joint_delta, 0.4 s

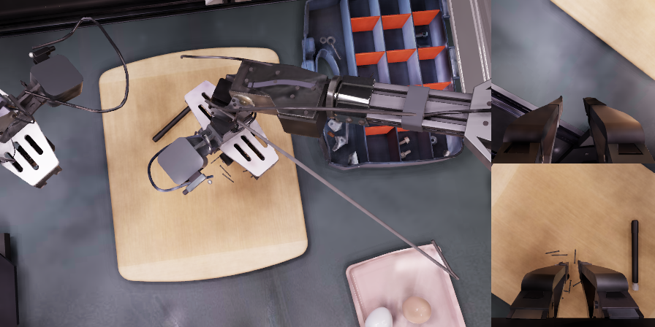R joints -23 36 -15 15 61 -63, 165 41 52, -17 24 -96, 82 57 -1, 11. L joints 45 -14 38 2 64 7, 194 293 123, 0 0 -100, -82 -57 0, 21. Camera 14 24 888, 15 -2 -99, -14 -99 0

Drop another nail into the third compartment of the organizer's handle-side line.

R505509510505473489501 L500500500500500500501
